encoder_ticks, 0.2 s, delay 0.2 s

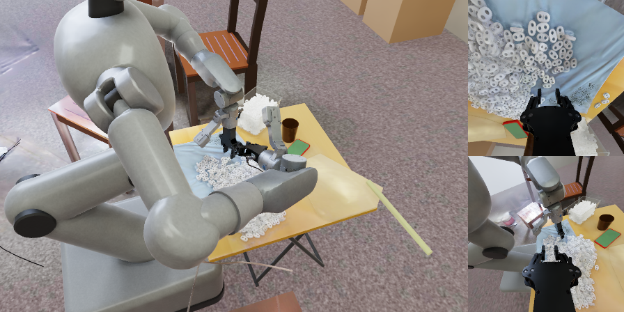R joints 32 70 -58 -99 53 6 64, 301 -135 261, -12 90 -41, 96 0 -29, 22. L joints -56 25 99 -89 31 -1 -70, 319 64 39, -2 0 -100, -32 95 0, 34. Camera 1 -889 1052, 23 66 -72, 94 -33 0
2408,2842,1389,923,2651,2114,2774,22,1406,2332,3172,1041,2398,2036,1256,34

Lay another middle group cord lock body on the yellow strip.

2408,2842,1389,923,2651,2114,2774,23,1418,2318,3183,1076,2407,2029,1280,34
